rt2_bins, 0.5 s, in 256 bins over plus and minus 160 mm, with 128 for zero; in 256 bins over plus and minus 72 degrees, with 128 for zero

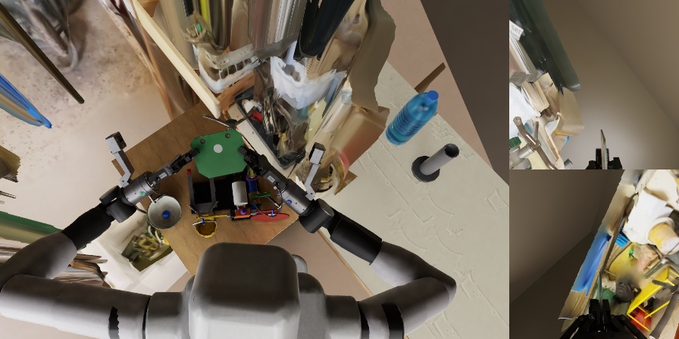R 388 36 284, 54 77 34, 60 -7 -79, 3. L 385 153 268, 44 -81 39, -59 6 80, 23. Camera 46 10 1223, 30 -1 -95, 3 -100 1

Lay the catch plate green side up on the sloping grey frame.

0 128 128 128 128 128 128 255 128 126 128 127 128 127 255
